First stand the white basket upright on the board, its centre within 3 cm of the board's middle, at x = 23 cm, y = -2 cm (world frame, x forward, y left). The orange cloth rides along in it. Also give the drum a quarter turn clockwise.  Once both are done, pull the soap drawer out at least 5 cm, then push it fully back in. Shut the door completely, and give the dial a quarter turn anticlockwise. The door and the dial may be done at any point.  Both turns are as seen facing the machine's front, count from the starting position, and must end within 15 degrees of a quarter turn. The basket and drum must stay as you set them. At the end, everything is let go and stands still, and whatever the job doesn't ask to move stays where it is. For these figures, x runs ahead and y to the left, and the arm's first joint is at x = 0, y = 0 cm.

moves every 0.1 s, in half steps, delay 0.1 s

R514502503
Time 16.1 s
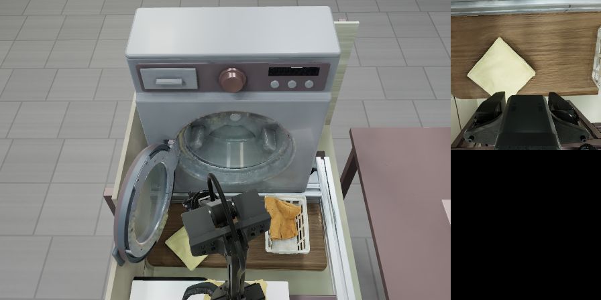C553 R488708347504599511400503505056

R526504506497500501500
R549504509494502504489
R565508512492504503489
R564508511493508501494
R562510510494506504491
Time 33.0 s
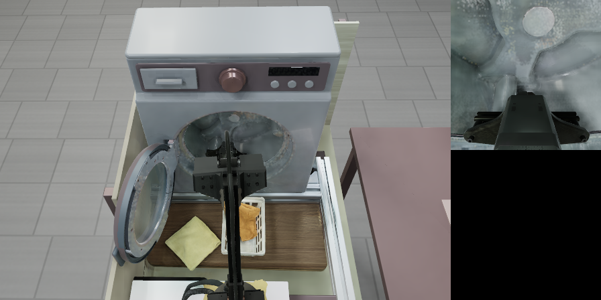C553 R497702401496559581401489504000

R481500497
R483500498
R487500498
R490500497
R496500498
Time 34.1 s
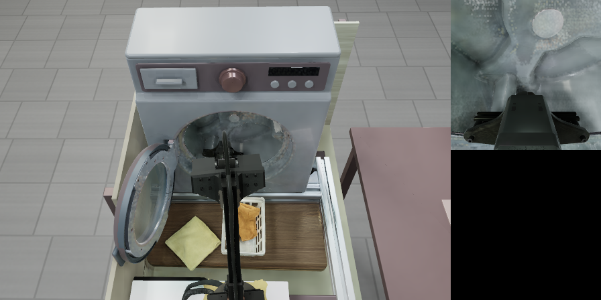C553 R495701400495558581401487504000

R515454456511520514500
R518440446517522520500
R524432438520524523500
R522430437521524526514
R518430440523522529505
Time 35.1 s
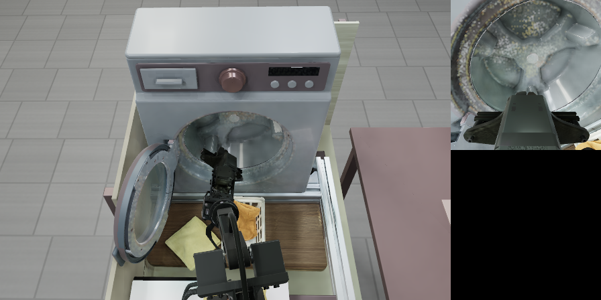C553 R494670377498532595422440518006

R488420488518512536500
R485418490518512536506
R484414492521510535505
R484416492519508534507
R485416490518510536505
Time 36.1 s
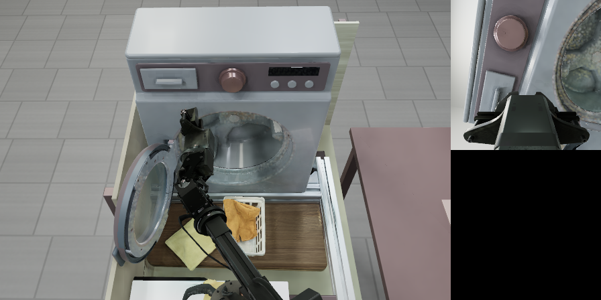C553 R481634372501504600479402504024

R455464518508502533500
R472478520503504521500
R489488517502504510500
R499492515503506508500
R502492514501506507500
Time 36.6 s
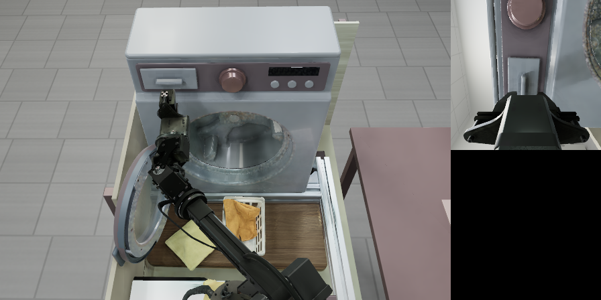C553 R472628375499500600497400500027

R503492513502506505500
R506496514501506503500
R509498518
R511496514
R512498508
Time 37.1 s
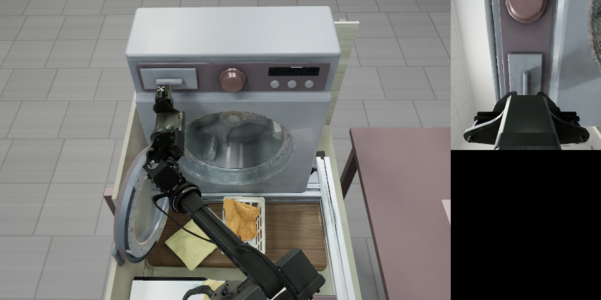C553 R471628377499499600499400499027

R513498506
R513498506
R514496507
R513496506
R511498505
R507500504
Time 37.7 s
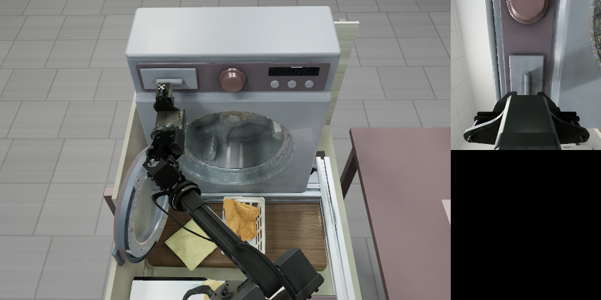C553 R471627378500499600500400499027

R504500502
hold
hold
R499502506
R496500512
R497500510
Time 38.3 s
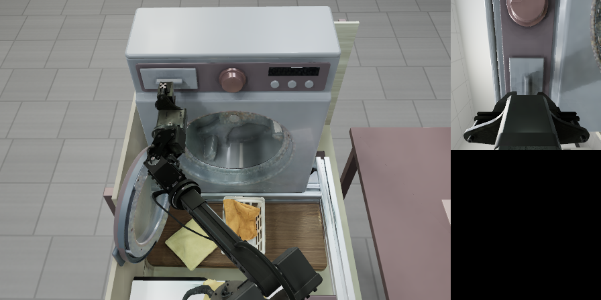C553 R472627379502499600499400499027

R497498510
R498498513
R497500514
R497500514
R498500513
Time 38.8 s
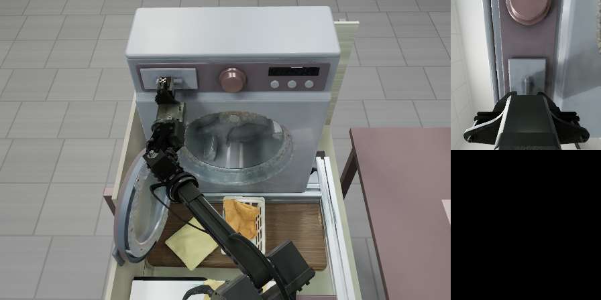C553 R472627382502499600499400499027

R499500511
R500504513
R499502515
R500500500
R500500500
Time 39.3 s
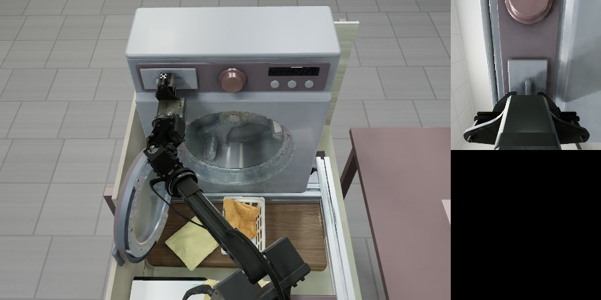C553 R472627384502499600500400499027

R502502501
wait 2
R500502500500500500473
R500500500500500500473
R503502499500502500487
R503498499500502500494
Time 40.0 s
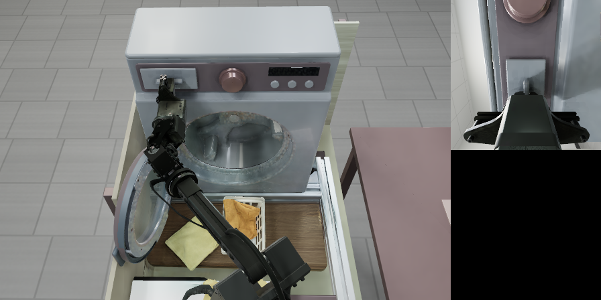C553 R471627384501499600499400499007

R502498501500500500494
R500500500502500501494
R502498479
R500498460
R500498451
R500496451
R501496458
R502496465
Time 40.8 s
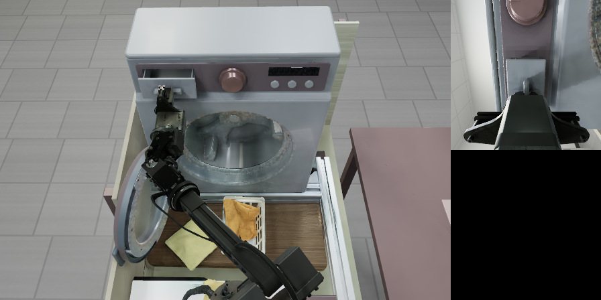C553 R471627377502499600499400499007

R501498471
R501498476
R503498477
R502496479
R502498479
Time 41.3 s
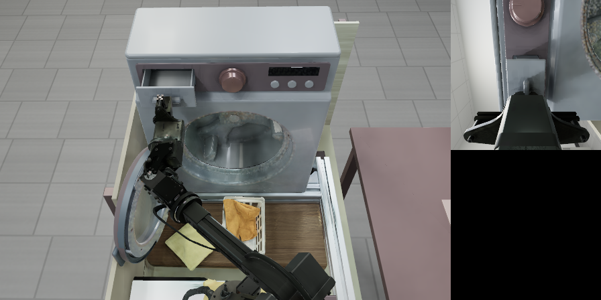C553 R471627372502499600499400499007

R501498480
R502498483
R504496488
R504498491
R502498492
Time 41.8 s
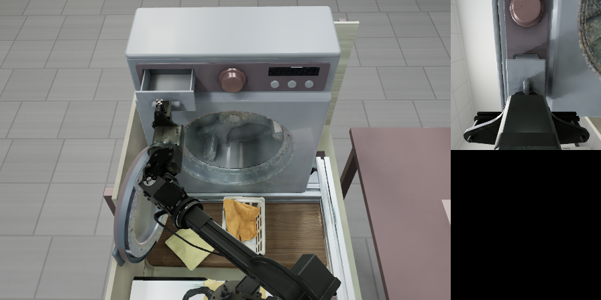C553 R471627370502499600499400499007

R502498492
R504498493
R504498493
R503498495
R504498497
hold
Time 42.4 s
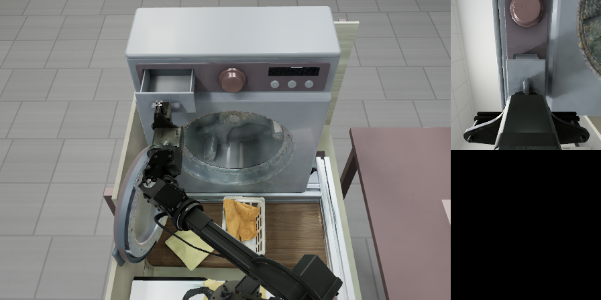C553 R471627369502499600499400499007

hold
R502500519
R501500538
R499502551
R503500553
R504500546
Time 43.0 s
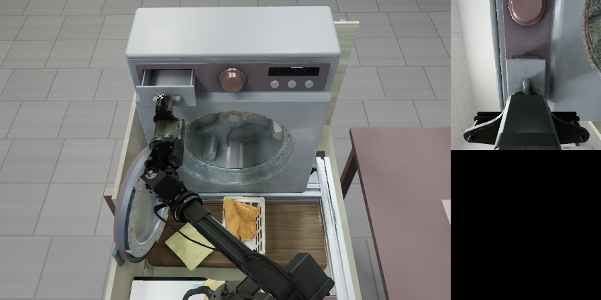C553 R471627375501499600499400499007

R502502537
R502502532
R501502530
R500500527
R499500524
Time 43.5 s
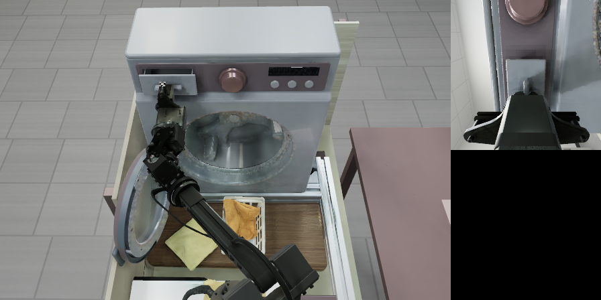C553 R471627380501499600499400499007

R499500520
R499502520
R499502520
R500500518498500499516
R500500513498500499516
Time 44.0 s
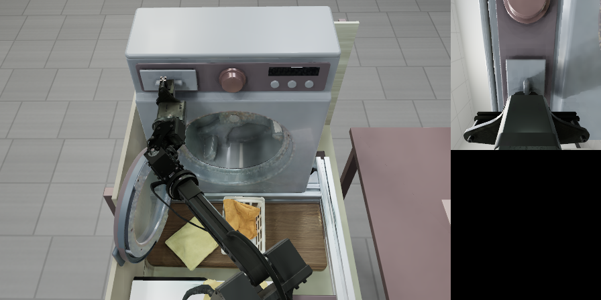C553 R471627383501499600500400499009

R499502511500500500512
R499510511
R499508511
R500510509
R498508508
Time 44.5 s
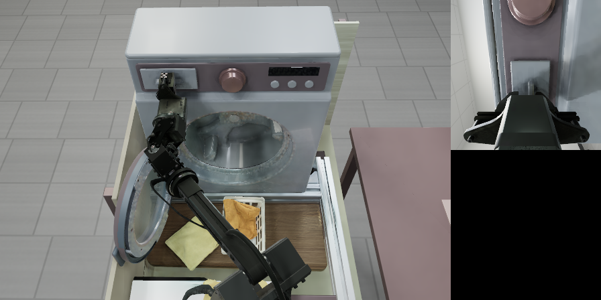C553 R472626384502497600501400497022

R497506505
R498506504
R499506506
R499506497
R501506489
R512508475496500500507
R527504460497500501507
R548502457499498502515
R561502463499498502512
R558500473499502502506
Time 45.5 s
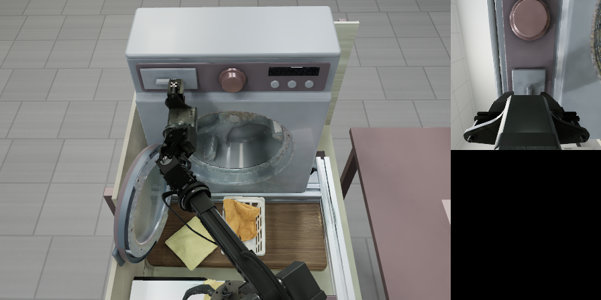C553 R480626377501498600500400498039

R559502484500502500512
R559506493500502500511
R560504496500504500506
R548502497
R538504499499504502505
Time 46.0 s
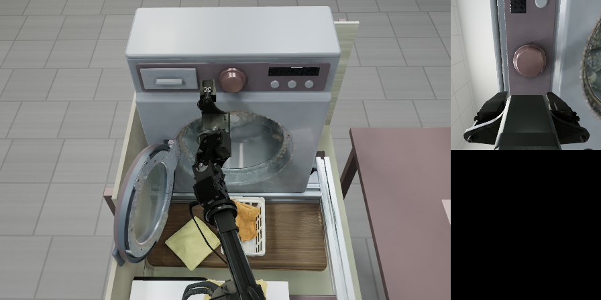C553 R491626375500498600500400498051

R531504500499502502505
R524506501
R521506502
R518508500
R515506501
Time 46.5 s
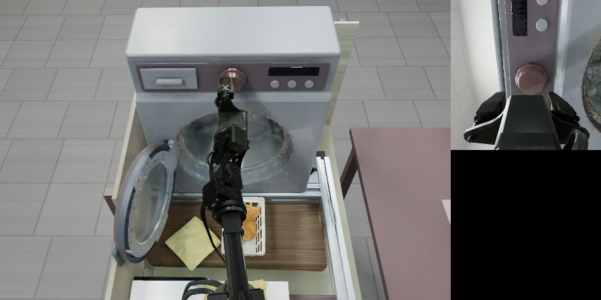C553 R498626376501497600501400497055

R514506503
R513508506
R507506504
R503506504
R499506502
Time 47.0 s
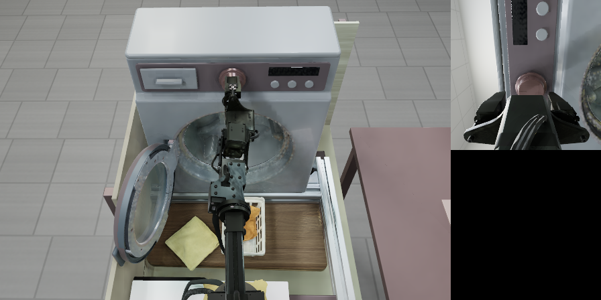C553 R500626376502497600501400497055

R500506500
R498506499
R498504499
hold
hold
